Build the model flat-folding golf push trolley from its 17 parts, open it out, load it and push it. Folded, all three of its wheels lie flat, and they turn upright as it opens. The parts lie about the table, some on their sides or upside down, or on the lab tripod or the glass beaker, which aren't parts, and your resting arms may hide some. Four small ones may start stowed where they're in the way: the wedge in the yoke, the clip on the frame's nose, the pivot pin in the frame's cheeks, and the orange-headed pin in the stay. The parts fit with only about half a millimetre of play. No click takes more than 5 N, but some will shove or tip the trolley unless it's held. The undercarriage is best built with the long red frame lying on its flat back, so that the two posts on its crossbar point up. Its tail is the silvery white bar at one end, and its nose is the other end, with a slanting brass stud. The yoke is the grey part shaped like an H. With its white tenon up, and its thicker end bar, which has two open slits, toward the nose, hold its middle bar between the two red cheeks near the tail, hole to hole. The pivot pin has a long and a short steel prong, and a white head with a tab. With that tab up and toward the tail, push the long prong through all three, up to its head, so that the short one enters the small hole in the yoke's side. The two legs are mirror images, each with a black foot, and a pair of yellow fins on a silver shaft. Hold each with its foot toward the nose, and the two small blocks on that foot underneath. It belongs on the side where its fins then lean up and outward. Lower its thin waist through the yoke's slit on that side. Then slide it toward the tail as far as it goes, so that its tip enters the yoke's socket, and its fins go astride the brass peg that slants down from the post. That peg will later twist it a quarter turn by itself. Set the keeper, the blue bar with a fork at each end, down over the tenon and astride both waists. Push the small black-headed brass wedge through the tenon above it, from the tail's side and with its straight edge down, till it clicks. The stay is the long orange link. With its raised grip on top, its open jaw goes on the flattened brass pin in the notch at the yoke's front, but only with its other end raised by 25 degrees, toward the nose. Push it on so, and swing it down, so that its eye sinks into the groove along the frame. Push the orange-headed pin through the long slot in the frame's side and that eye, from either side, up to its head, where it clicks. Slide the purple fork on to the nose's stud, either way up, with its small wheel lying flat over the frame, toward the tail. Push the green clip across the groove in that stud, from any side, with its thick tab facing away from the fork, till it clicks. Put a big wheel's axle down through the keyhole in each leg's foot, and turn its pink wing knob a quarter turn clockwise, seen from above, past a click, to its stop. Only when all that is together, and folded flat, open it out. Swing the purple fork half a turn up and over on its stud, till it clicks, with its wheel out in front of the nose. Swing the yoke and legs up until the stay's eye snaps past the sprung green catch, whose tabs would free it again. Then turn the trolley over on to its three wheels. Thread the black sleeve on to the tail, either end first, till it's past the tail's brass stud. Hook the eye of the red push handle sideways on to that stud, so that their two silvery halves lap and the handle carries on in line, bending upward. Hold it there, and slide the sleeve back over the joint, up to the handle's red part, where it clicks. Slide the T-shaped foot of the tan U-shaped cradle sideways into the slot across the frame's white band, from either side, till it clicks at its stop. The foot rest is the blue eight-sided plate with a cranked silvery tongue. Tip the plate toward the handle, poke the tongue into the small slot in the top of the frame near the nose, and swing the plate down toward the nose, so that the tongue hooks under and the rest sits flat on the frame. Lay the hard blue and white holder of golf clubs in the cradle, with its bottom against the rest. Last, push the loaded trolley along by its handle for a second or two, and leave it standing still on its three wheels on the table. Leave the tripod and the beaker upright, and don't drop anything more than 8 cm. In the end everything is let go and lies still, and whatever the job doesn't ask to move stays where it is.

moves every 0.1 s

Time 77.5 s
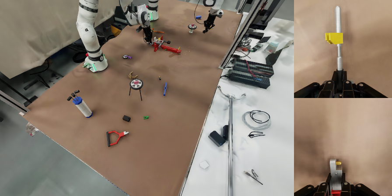C556 R506711568523597488546500589021e435567513 L662705614495600498556501417013e568587663

L465479478499531499490
L459489476498538498490
L458496475498540498490
L459495476499539498490
